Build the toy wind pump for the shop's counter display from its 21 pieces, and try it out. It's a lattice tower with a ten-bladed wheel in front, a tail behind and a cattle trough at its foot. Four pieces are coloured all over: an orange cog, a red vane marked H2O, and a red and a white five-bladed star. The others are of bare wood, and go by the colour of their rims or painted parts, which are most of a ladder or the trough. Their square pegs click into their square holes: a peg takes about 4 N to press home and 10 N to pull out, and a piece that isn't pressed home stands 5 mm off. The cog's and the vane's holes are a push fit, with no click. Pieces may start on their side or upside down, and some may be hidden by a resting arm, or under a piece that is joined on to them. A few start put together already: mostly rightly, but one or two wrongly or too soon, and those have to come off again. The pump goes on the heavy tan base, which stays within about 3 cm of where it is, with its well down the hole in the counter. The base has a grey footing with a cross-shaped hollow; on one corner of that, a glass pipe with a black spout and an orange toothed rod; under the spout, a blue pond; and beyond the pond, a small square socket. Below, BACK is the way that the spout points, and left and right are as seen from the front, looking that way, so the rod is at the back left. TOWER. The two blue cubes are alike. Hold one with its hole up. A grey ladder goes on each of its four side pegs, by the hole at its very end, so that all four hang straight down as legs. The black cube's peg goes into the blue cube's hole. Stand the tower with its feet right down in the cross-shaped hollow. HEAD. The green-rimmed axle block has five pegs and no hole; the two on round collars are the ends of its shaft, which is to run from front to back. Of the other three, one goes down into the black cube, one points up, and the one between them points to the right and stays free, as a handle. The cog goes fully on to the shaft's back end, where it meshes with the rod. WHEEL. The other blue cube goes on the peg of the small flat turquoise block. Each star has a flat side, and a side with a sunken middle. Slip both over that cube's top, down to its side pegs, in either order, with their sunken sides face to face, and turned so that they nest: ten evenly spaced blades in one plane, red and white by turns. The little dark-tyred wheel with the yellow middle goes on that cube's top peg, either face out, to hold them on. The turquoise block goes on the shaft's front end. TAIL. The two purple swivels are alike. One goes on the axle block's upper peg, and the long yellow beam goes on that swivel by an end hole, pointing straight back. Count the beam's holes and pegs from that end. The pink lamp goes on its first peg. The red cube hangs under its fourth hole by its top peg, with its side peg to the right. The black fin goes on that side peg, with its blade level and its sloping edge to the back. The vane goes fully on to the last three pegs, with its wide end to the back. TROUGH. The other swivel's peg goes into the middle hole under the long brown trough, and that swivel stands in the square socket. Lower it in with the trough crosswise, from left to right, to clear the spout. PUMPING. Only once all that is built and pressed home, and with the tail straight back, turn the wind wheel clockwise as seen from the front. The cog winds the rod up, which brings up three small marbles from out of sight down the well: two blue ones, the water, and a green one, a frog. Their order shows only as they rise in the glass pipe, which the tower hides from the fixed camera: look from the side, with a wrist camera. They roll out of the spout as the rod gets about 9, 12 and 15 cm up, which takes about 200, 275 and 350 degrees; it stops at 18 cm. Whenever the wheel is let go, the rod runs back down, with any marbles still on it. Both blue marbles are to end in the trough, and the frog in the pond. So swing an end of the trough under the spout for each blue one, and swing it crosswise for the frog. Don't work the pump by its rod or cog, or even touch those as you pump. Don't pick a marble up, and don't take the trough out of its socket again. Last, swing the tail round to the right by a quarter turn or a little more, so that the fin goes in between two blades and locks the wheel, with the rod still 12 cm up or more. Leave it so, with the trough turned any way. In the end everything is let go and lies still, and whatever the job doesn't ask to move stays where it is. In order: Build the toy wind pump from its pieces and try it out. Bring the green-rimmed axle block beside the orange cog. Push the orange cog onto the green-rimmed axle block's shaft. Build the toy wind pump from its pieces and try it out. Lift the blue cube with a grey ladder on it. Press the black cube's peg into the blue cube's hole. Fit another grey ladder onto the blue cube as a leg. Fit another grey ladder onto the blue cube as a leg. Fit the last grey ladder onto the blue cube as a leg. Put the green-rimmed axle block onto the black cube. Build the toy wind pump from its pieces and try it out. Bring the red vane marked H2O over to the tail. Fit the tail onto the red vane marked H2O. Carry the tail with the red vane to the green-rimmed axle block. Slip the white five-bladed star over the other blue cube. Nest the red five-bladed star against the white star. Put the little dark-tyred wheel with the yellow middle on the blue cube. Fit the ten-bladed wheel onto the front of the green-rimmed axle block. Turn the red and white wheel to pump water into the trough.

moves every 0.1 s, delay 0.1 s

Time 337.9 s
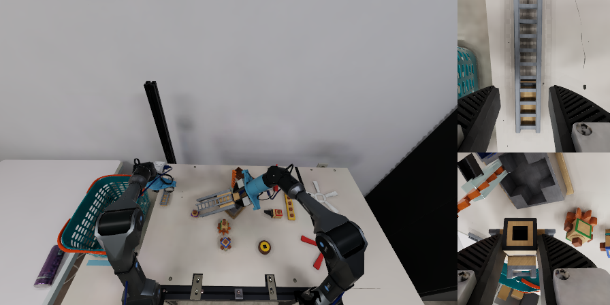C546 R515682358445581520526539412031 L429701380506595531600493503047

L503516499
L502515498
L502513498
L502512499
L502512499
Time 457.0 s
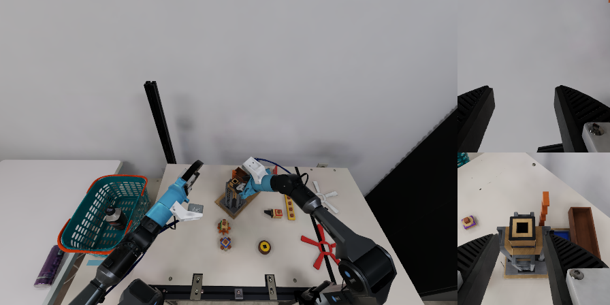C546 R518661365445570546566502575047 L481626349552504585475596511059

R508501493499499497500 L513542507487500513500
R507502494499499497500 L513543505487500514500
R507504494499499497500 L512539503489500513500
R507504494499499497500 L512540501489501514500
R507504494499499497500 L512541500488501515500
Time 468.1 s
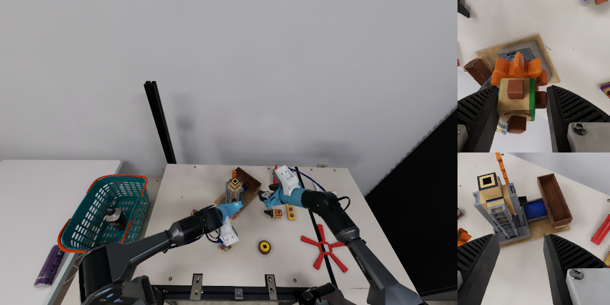C546 R542656354454568556582509556047 L503676338522586547420543459043

R498499500 L507462503498486475490
R498499500 L508462503497486475490
R498499500 L508463503497486475490
R498499500 L509464503496485474490
L509465504496485474490
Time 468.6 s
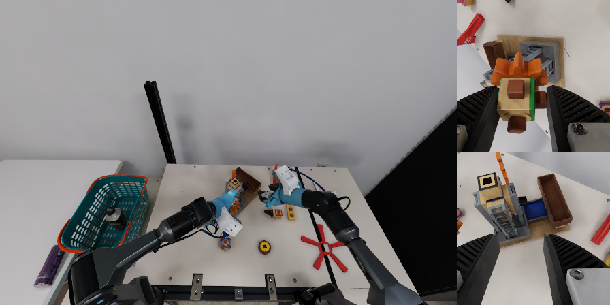C546 R542656354453568556582509556047 L505667339535581547444558441043

L509466505495485475490
L509467506495486475490
L508468506495486475490
L508469507495486475490
L509470508494485475490
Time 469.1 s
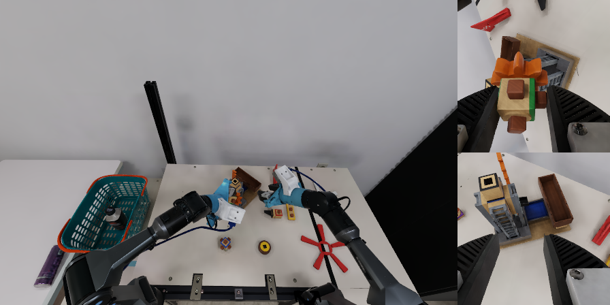C546 R542656354453568556582510557047 L508660341546576547475562425043

L509470509494485475490
L509472510493485476490
L509474512493486476490
L509477513493486476490
L510480515492485477490
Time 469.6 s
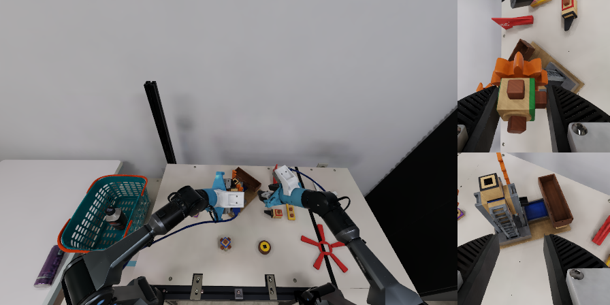C546 R542656354453568556582510557047 L511654345555568549508553416043

L510483516491485477490
L509483517491485477490
L508483518492485477490
L508483520492485478490
L507484521492485478490
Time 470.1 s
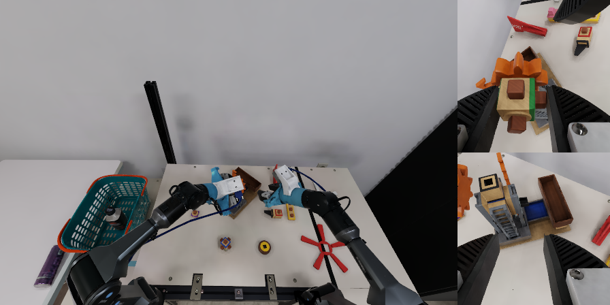C546 R542656354453568556582510557047 L514653351560562550537534414043

L506485522492484478490
L505485523493484477490
L504485524493485478490
L503485518496489483490
L502486516497490485490
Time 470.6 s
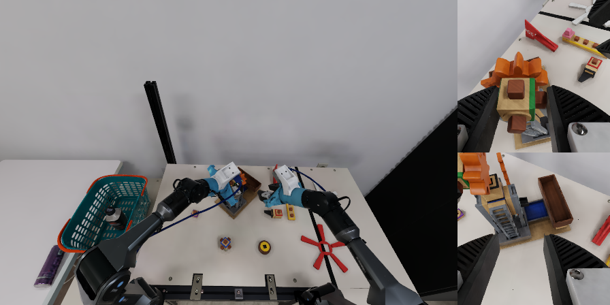C546 R542656354453568556582510557047 L515653360562556555560511421043

L502485514499491487490
L501485514499492487490
L500486514499492488490
L500486511500494491490
L501487510500494491490
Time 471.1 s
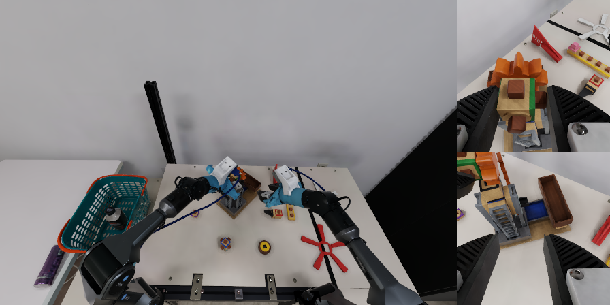C546 R542656354453568556582510557047 L515653364562553558568499427043

L500486510500494491490
L500485511500494490490
L500485509501495492490
L501484507502497493490
L501484505503498495490
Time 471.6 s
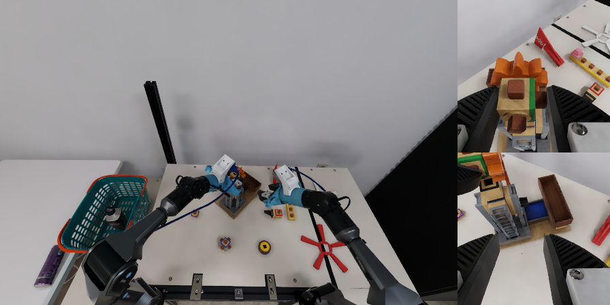C546 R542656354453568556582510557047 L515653366562552559572493431043

L501484505504499496490
L501484505504499496490
L501484504504499496490
L501484504504499496490
L501485504504499497490
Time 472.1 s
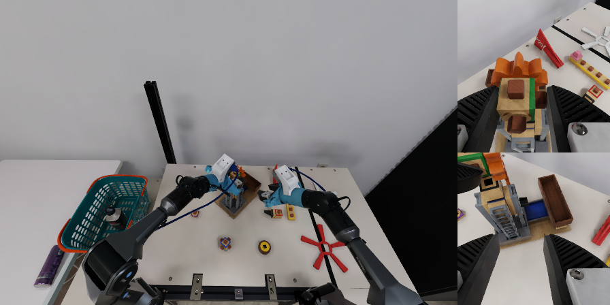C546 R542656354453568556582510557047 L515653367563551559572491431043

L500485504504499497490
L500485504504499497490
L500485504504499497490
L500485504504499497490
L500485504504499497490
L500485504504499497490
L500485504504499497490
L500485503504499497490
L500487503503499497490
L500489502502499498490
L501490501
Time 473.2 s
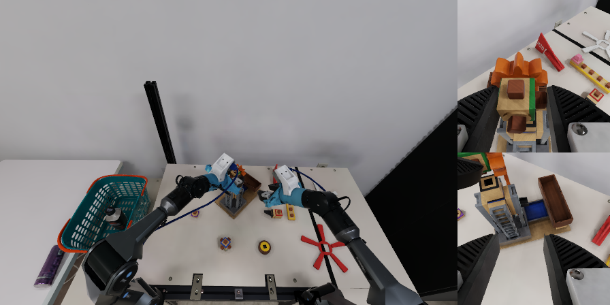C546 R542656354453568556582510557047 L516652367563549560572492432043

L500491500
L500493500
L500494500
L500494500
L500494500
L500494500
L500494499
L500494499
L501499499
L501503499
L501506499502500499490
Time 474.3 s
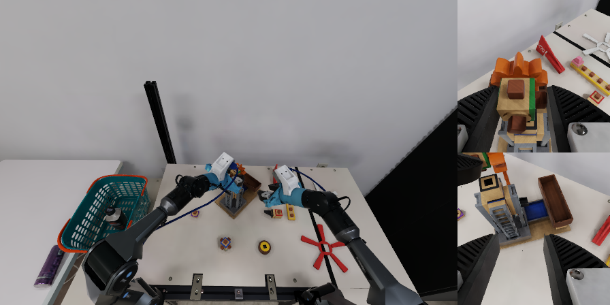C546 R542656354453568556582510557047 L515651368563548562573492432043

L501506498
L501506497
L501505497
L501507497
L502507497
